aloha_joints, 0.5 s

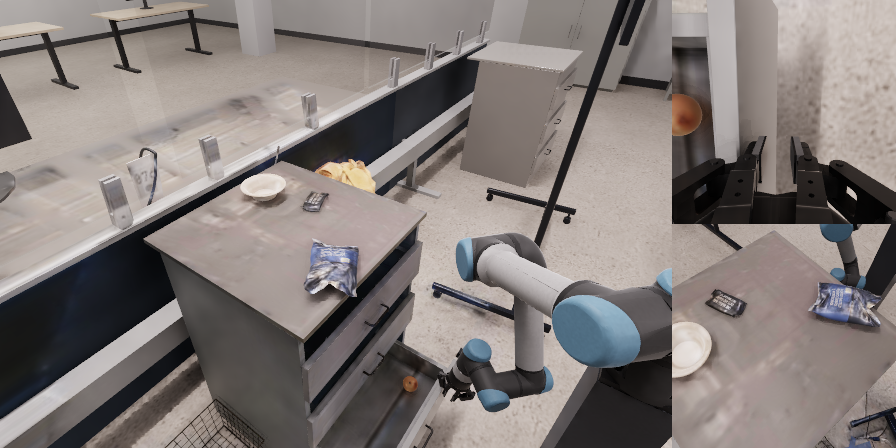R joints -224 24 92 -213 -84 47, 358 -121 214, 16 0 -99, -99 0 -16, 21. Camera 204 724 1511, 49 -65 -59, -81 -59 -2
[-3.903, 0.420, 1.608, -3.716, -1.460, 0.821, 0.25]

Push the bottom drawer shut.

[-3.877, 0.439, 1.534, -3.756, -1.383, 0.861, 0.25]
